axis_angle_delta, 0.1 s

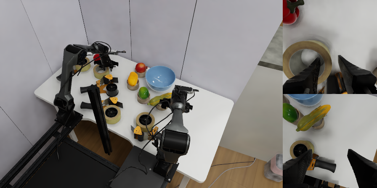R 251 -236 195, 37 12 -92, 26 -97 -2, 89. L 440 334 49, 20 7 -98, 38 -92 1, 45. Camera -435 -399 1144, 56 30 -77, 48 -88 1

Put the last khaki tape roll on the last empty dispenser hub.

right rotation: -0.24 0.17 -0.96 0.1; gripper: 8.9
left position: -0.4 0.0 -0.6; rotation: 0.77 0.64 -0.07 0.9; gripper: 4.5
